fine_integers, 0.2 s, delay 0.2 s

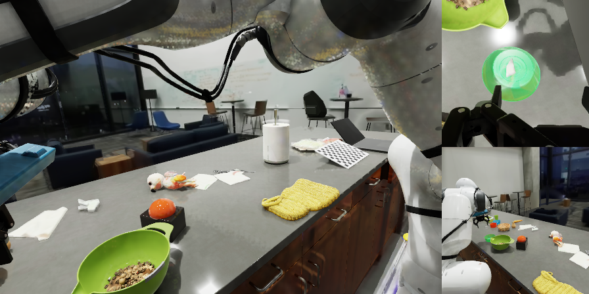R 411 581 179, 8 -4 -100, -89 44 -9, 88. Camera 15 488 410, 73 -64 -23, -67 -74 -7
41107,58135,17908,-16270,26256,-1235,8760

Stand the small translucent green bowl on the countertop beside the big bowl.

41108,58277,17627,-16243,26277,-1259,8760
